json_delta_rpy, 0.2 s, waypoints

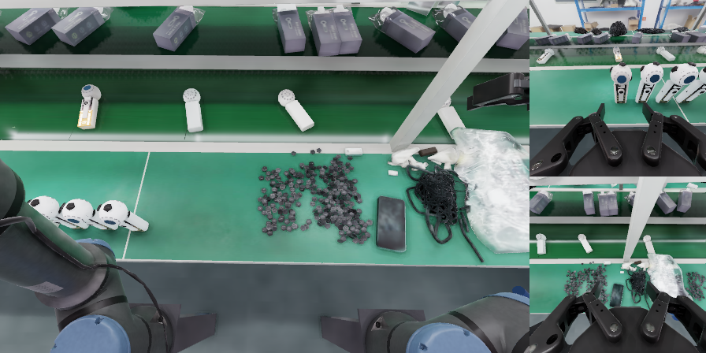R 377 -363 416, 47 -1 -88, 0 -100 1, 88. L 174 638 149, 82 0 -57, 0 -100 0, 74. Camera 77 0 752, 44 2 -90, 2 -100 -1

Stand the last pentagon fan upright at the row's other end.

{"done": true}
